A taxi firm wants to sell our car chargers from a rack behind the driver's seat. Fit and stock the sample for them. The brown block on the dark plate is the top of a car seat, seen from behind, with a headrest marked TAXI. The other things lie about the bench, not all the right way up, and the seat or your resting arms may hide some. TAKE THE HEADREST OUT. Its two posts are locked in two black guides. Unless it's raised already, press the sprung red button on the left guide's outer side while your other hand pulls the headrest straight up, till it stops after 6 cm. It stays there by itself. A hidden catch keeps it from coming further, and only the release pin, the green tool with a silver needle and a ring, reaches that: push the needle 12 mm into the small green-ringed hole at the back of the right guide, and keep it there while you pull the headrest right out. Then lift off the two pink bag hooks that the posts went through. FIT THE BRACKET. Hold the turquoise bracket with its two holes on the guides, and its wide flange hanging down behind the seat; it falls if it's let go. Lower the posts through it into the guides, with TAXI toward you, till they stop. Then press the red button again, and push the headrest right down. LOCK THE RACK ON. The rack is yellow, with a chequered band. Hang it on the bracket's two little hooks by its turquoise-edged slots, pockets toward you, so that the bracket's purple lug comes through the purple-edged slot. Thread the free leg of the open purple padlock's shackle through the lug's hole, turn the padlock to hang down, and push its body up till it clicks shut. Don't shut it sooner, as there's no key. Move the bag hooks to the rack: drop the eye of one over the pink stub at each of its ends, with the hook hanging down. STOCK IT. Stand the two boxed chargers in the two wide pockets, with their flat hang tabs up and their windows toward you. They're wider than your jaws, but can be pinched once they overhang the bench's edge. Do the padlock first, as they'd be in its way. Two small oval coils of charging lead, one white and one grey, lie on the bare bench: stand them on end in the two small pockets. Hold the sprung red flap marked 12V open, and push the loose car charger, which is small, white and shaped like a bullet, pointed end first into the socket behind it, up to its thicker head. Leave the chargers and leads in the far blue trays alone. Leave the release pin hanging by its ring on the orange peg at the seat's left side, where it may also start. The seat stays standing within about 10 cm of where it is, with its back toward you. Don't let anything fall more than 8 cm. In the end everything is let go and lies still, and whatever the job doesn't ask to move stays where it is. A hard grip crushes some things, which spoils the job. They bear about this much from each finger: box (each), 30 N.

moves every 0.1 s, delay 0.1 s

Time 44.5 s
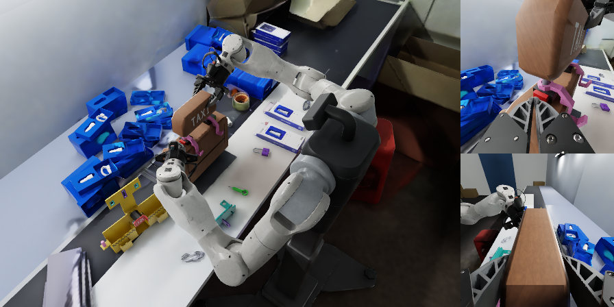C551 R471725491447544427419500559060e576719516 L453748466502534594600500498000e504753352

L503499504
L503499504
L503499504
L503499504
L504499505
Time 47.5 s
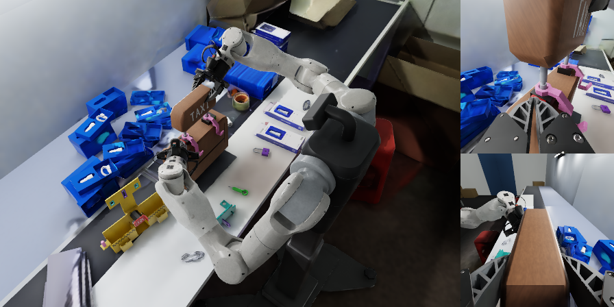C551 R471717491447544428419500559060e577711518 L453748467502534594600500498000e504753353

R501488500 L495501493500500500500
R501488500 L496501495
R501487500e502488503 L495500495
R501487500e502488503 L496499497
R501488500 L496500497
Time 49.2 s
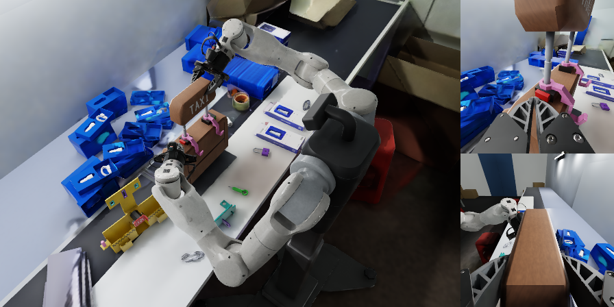C551 R471710491447544427419500559060e576706519 L450748463502534594600501498000e502751350

L488499477496502503500
L495498476491506509500
L506497479486511514500
L517499485483515517500
L524502490482516519500
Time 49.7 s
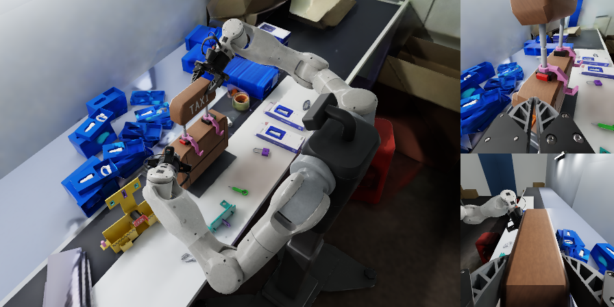C551 R471710491447544427419500559060e576706519 L451748452507553585597517481000e496741343

L528506494482518518500
L530508497481519517500
L531511498481519517500
L533512499482520516500
L535516500483521515500
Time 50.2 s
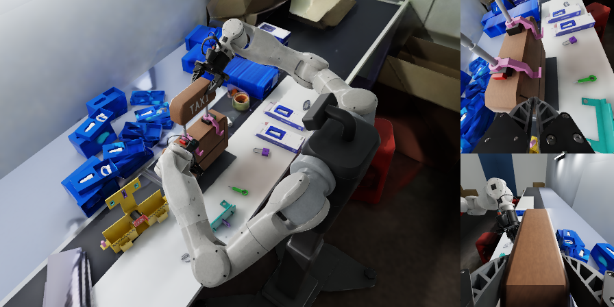C551 R471710491447544427419500559060e576706519 L466754449510581558575531442000e487730343

L536518502484522515500e483478515
L537522502484523515500e483479518
L534525501484524515500
L538528503485525514500
L537530502486525514500
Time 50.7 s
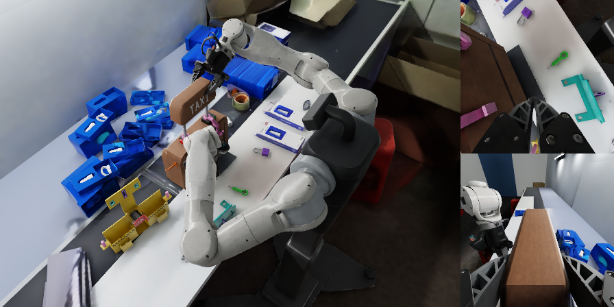C551 R471710491447544427419500559060e576706519 L485767449504596528535525410000e481723354

L538534502488525514500e491490530
L536536502489525515500e492490533
L535538501490525515500
L534538501492525514500
L530535499494522513500
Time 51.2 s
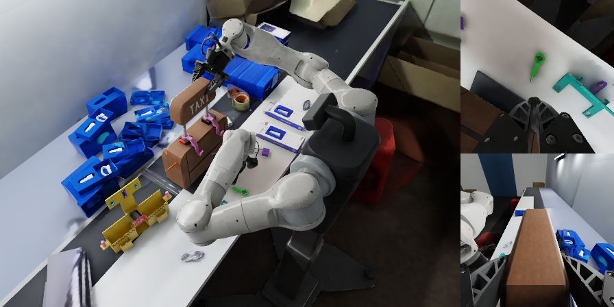C551 R471710491447544427419500559060e576706519 L503786450485598512486510402000e478721371

L525531498495519511500e500493531
L521525498496514509500e499488529
L512518500498511509500
L508512500499508506500
L505508499499504503500e499487515
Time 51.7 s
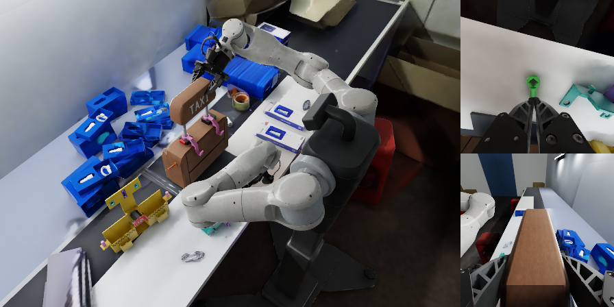C551 R471710491447544427419500559060e576706519 L513798450473595512461501408000e479720383

L502504500e498486511
L497500501
hold
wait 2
L498502502501501502534
L496505503502501503534
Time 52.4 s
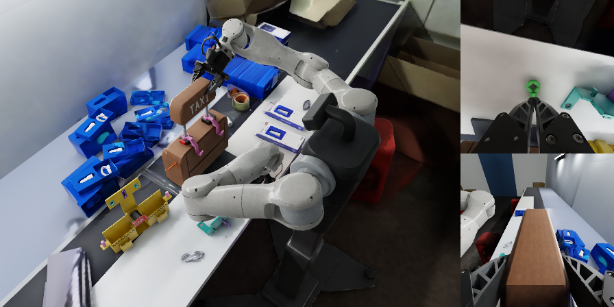C551 R471710491447544427419500559060e576706519 L513799450471595513460500409010e479718388

L494512505503502507525e502490516
L491518506504502510506e504489524
L489517506504502510500
L489516504503500509500
L494512502502500506500e506496517
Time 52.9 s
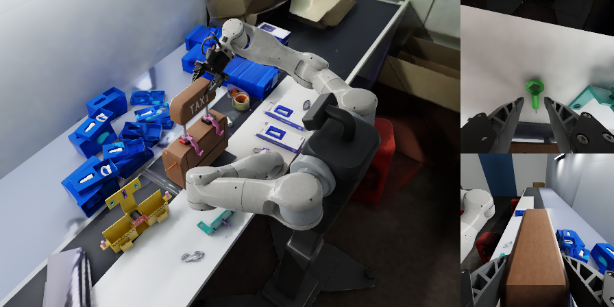C551 R471710491447544427419500559060e576706519 L509806454458588520458501409034e480715394

L497508500501500504500e504492516
L496502502
hold
hold
hold
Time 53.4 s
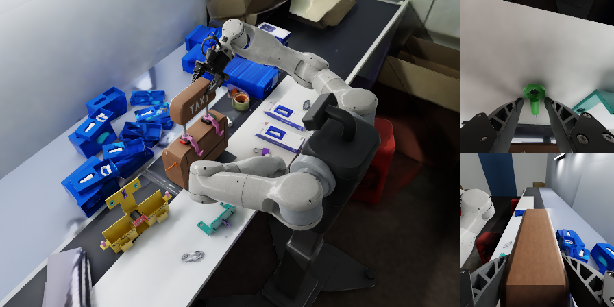C551 R471710491447544427419500559060e576706519 L508809453455587521458500409034e482715399

hold
L500499500500500500466
L500499500500500500466
L500500500500500500481
L500500500500500500488
L500500500500500500488
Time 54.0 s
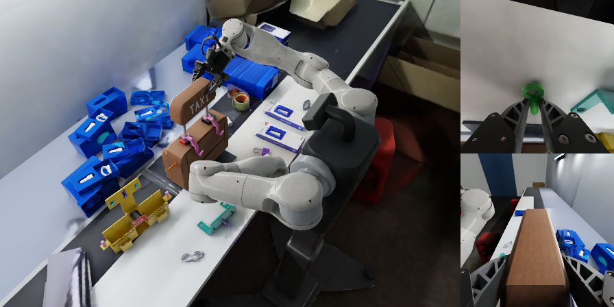C551 R471710491447544427419500559060e576706519 L508808453455587521458500409013e481713399

L500500500500500500488
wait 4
L500494500
L500489500
L500477500
L500468500e495470502
L501456506505501497490e492462493
L502448511510503495490
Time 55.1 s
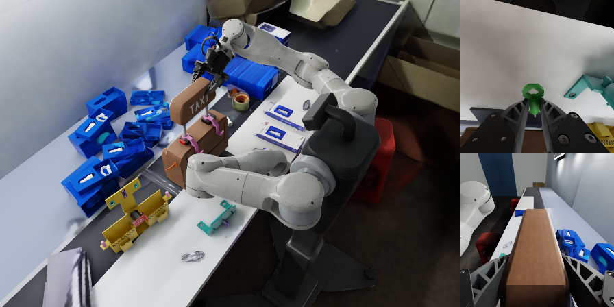C551 R471710491447544427419500559060e576706519 L508795454456587523457503410013e479706394

L505445517517504490490
L508445523524505486490
L507450525526505485490
L507455525526505484490
L505459526526505484490
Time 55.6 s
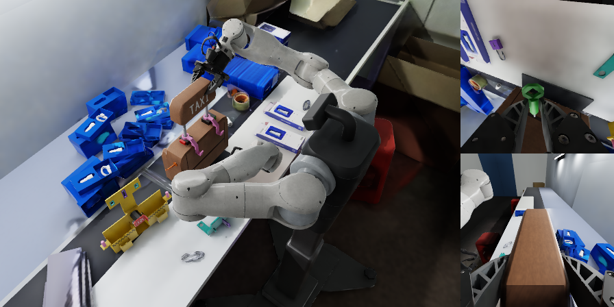C551 R471710491447544427419500559060e576706519 L511768467480577561456549424013e474700371

L503461527526505484490
L496464530525504485490
L488467532523503486490
L477479531516502490490
L468489529509501494490e501513503
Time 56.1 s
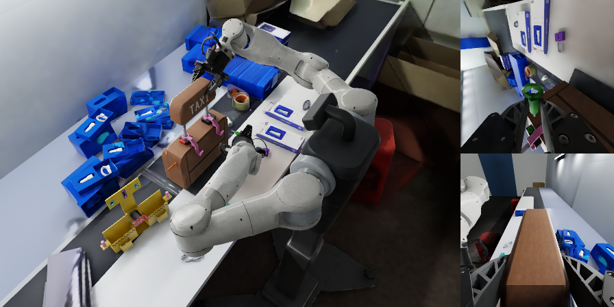C551 R471710491447544427419500559060e576706519 L508750483503547588469584457013e476706355

L468496525503500498490e500510508
L472500520
L481500513
L487499508
L494498504
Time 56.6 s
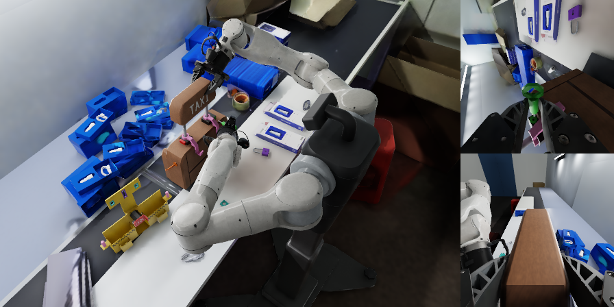C551 R471710491447544427419500559060e576706519 L497749492504544589470586459013e476709357

L498499501
hold
hold
L499499502
L498498504
L498498503
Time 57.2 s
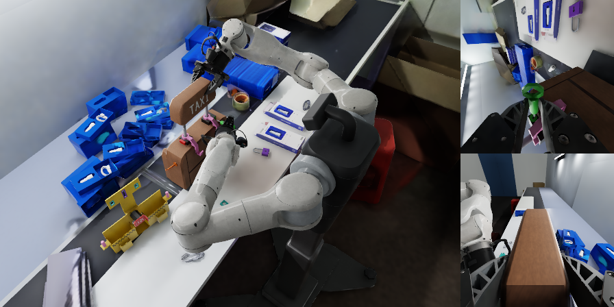C551 R471710491447544427419500559060e576706519 L496749493504544590470586459013e475709358

L497498503
L497499504
L497498503
L497498502
L497498502
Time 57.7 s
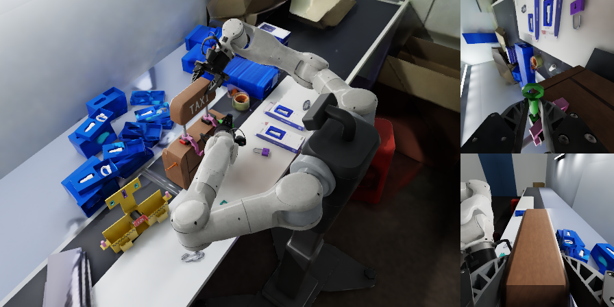C551 R471710491447544427419500559060e576706519 L495749494504544590470586459013e475709359

L497499503
L496499504
L497498503
L496499502
L496499503
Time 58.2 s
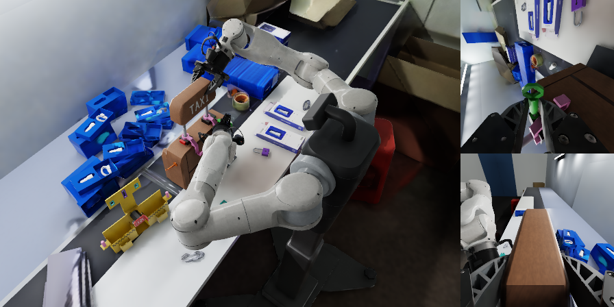C551 R471710491447544427419500559060e576706519 L493749495504544590470586459013e475709360

L496499503
L497499503
L496499503
L497499502
L500500500
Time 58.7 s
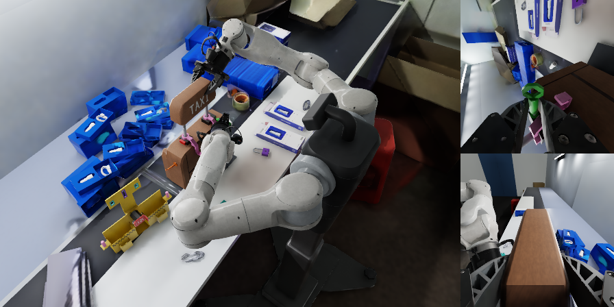C551 R471710491447544427419500559060e576706519 L492749496504544590470586459013e475709361

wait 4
R500498500
R500497500
R500494500
R500493500
R499492500
R499491500
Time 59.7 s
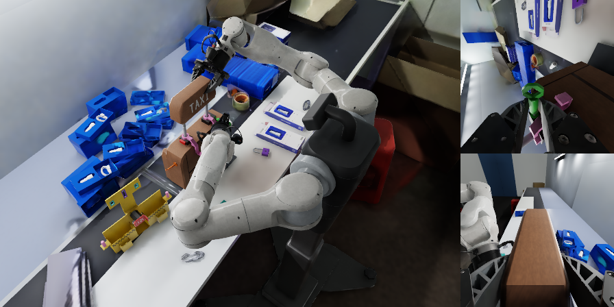C551 R471707491447544427419500559060e576705519 L492749496504544590470586459013e475709361

R500492500e502489502
R500493500e503489502
R500494501
R500495501
R500497501
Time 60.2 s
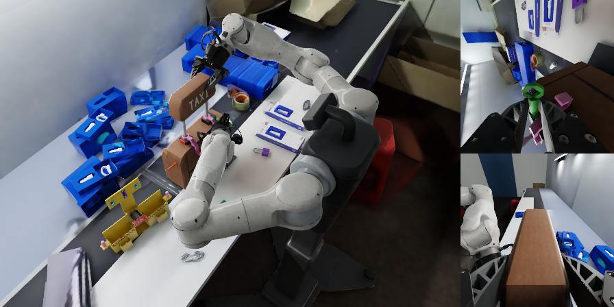C551 R471704491447544427419500559060e576701519 L492749496504544590470586459013e475709361

hold
hold
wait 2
R499494500
R499488500
R500479500
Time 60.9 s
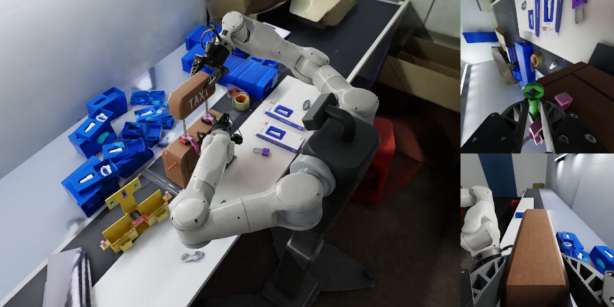C551 R471701491447544427419501559060e575700519 L492749496504544590470586459013e475709361

R500474500
R499477499
R499484500
R500493500
R500497500e503495501
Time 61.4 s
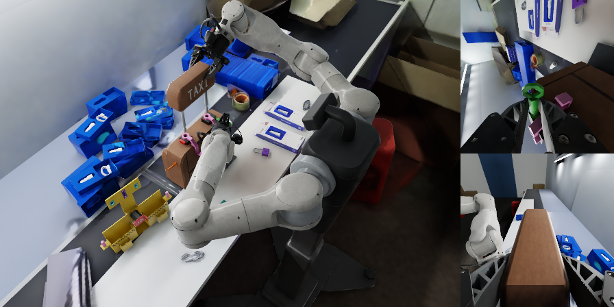C551 R471692491447544427419500559060e573695518 L492749496504544590470586459013e475709361

Re503496501
hold
hold
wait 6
L504500497
L509500494
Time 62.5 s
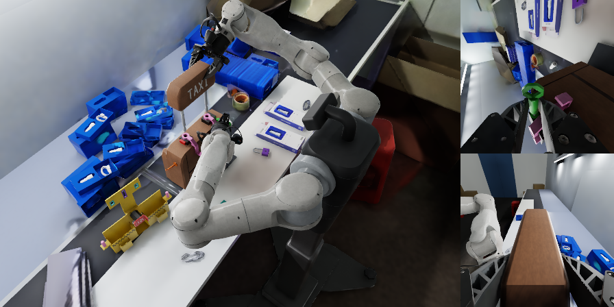C551 R471692491447544427419500559060e574694519 L492749496504544590470586459013e475709360

L517500487
L524500483
L529502475499500497490
L531503469498500495490
L516507458494497488490
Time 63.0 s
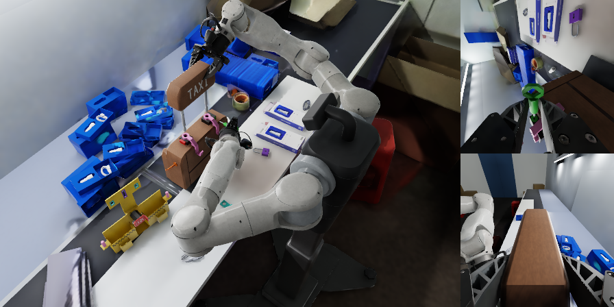C551 R471692491447544427419500559060e574694519 L502749485503544590473587458014e478708351

L501510449490494481490e518500450
L482509449487492478490e522496450
L473509451486491476490
L460508457485489477490
L455507461483489477490
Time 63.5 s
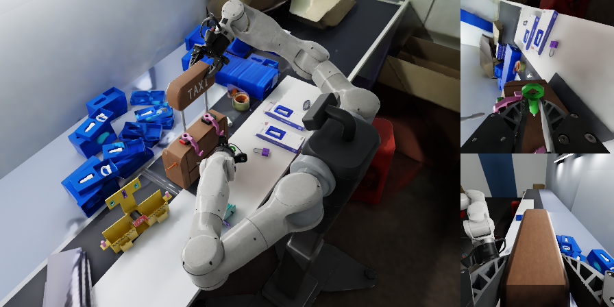C551 R471692491447544427419500559060e574694519 L492755459512563577517575436013e485706333

L449506465483488479490
L446507467483487479490
L443507471483486479490
L441507475483485481490e488508520
L442507480484485482490e485510527
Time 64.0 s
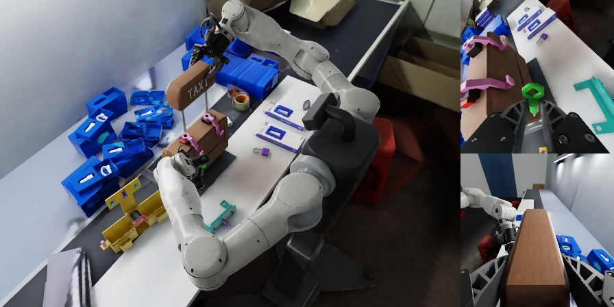C551 R471692491447544427419500559060e574694519 L464759442524579557556537426013e484703335

L446510485486485483490
L451509490488487486490
L456507493490489489490
L465506496492491491490
L472505497494492493490
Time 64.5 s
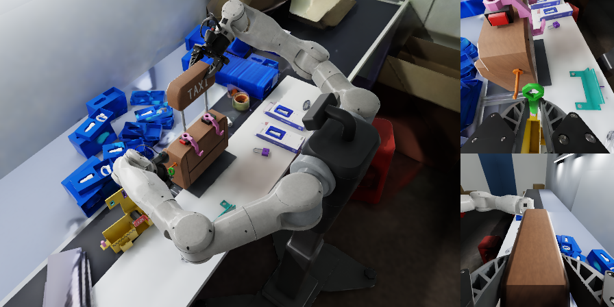C551 R471692491447544427419500559060e574694519 L441764437533583546577505436013e477706350

L482503498497495496490
L489502499498497498490
L496501500
Le499494503
Le499494501
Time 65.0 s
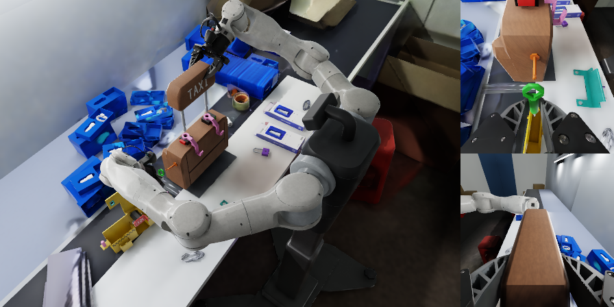C551 R471692491447544427419500559060e574694519 L436765437534583544580499440013e475705357

hold
hold
hold
L502499502
L503499504501499501490
L503499505
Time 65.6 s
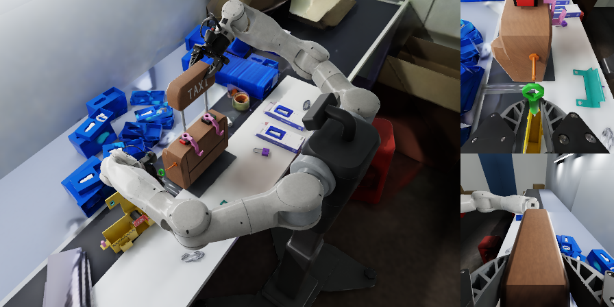C551 R471692491447544427419500559060e574694519 L436765438533583545581500441013e475704357

L505500504500499501490
L505500505
L504500504e500493497
L503501504500500501490e500492499
L503502503
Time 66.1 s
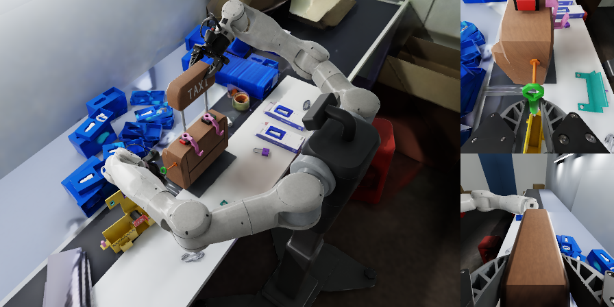C551 R471692491447544427419500559060e574694519 L438765440531583546581502442013e475703355

L504502503
L503502503
L503503503
L504505504
L505506504
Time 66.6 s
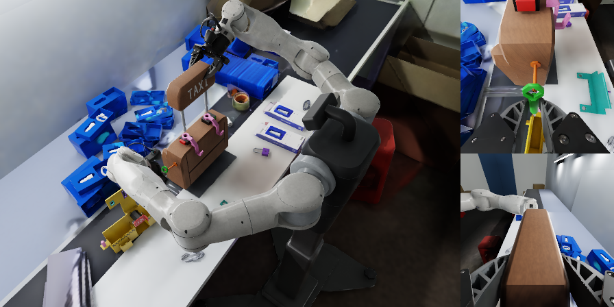C551 R471692491447544427419500559060e574694519 L439766441530584546581502442013e475702355

L504505504
L504504504e499494502
L504504504e499493501
L503502504
L504501504
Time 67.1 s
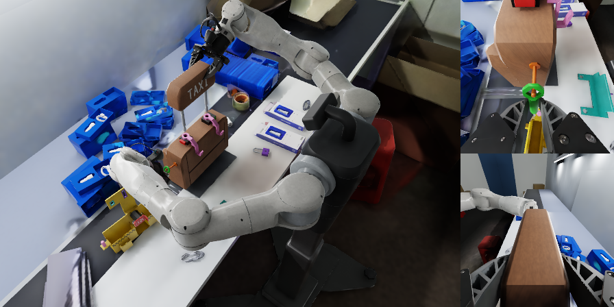C551 R471692491447544427419500559060e574694519 L440767442530584546581502442014e475701356

L504502504
L504502505
L505502505
L505502504
L504503504
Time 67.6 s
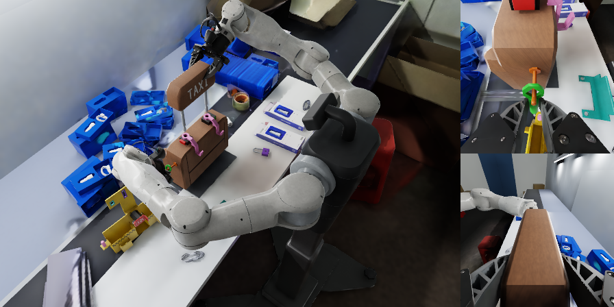C551 R471692491447544427419500559060e574694519 L441768444530584546581502442014e475701357

L504505504
L505505504
L504503502
L503502501
L502502501
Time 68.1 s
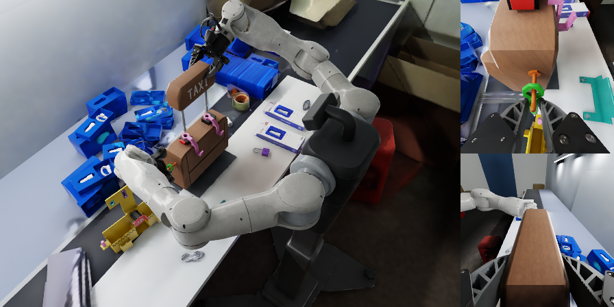C551 R471692491447544427419500559060e574694519 L442769445530584546581502442014e475702357

L502502501
hold
hold
hold
L500500500500500500522
L500500500500499500522
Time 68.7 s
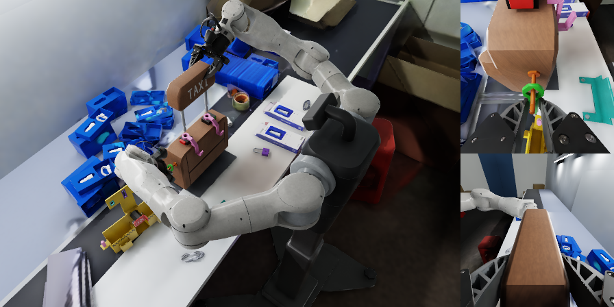C551 R471692491447544427419500559060e574694519 L442769446531584545581502442017e475702357

L500500500500499500517
hold
hold
hold
hold
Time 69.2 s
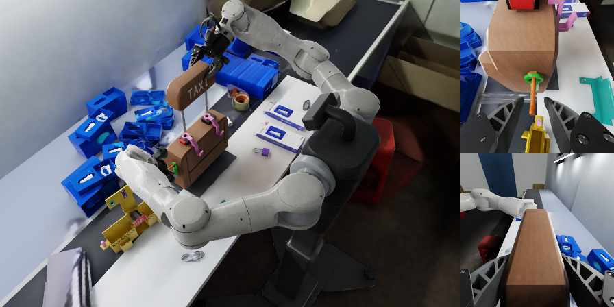C551 R471692491447544427419500559060e574694519 L443769446530584546582502442034e475701357

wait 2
L499497499
L498494497
L494484492
L491475488
L490472489502499501500
L492473490502498501500
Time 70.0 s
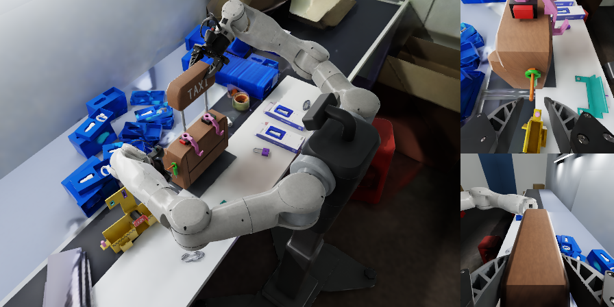C551 R471692491447544427419500559060e574694519 L440761441530583546582502443034e476700352

L502476497504490500500
L509477504507482501500
L519482509508478501500
L526485514509475500500
L529490514508477499500
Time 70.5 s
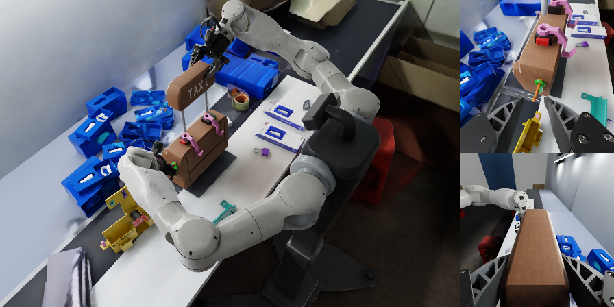C551 R471692491447544427419500559060e574694519 L443751443509577564597507478034e481699338

L527492512507479499500
L523493511506481500500
L521495510506483500500
L519495511505484500500
L518495510504484500500
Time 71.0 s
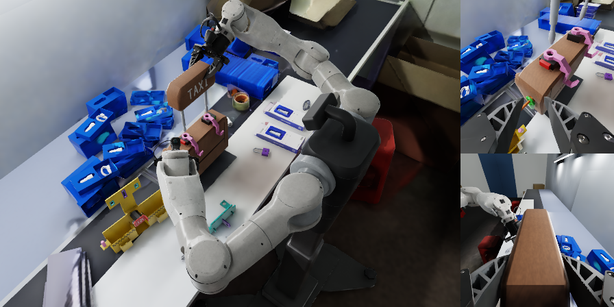C551 R471692491447544427419500559060e574694519 L453748448484569571598506517034e487702329

L519494510505484500500
L519495510505484500500
L519495511505484500500
L520494512505484500500
L521494513506483501500
